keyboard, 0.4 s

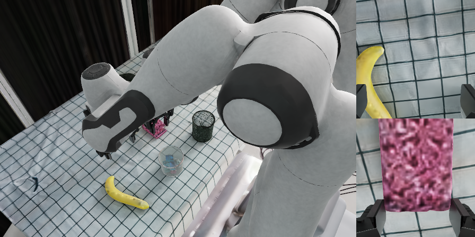R -77 817 642, 0 100 -10, 76 6 65, 56. L -191 727 480, 1 100 0, 72 0 69, 85. Camera 880, 0 77 64, 100 1 0

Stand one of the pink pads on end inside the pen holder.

R> d12 r79 w2 k21 e18 l2 x40 L> x1
